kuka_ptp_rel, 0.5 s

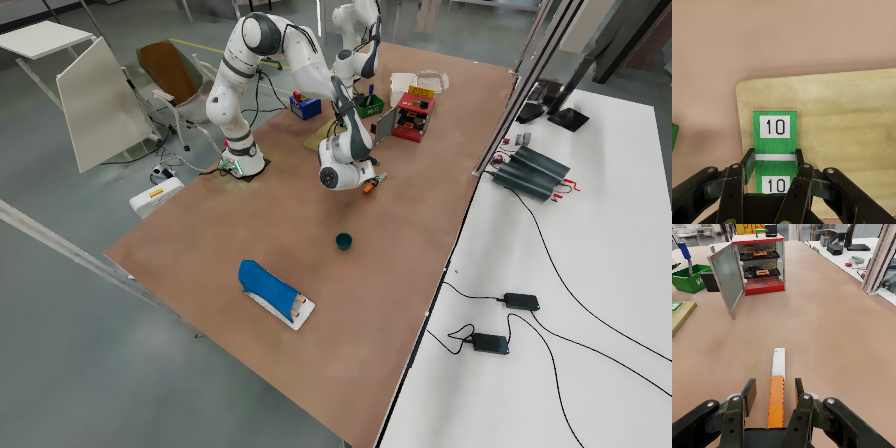R joints 34 37 -41 -117 87 104 -142, 584 -371 96, 12 80 -59, 99 -14 0, 48. L joints -35 35 -32 -118 30 143 -77, 244 -5 30, 0 0 -100, -15 -99 0, 49. Camera 882 -1151 891, -31 49 -81, 86 51 -2

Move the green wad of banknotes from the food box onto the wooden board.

R: PTP_REL {A1 -0.21, A2 5.86, A3 3.75, A4 1.90, A5 5.77, A6 1.86, A7 -2.49}
L: PTP_REL {A1 0.07, A2 -0.24, A3 -0.25, A4 0.03, A5 -0.03, A6 -0.40, A7 0.05}
L: GRIP(59.9)
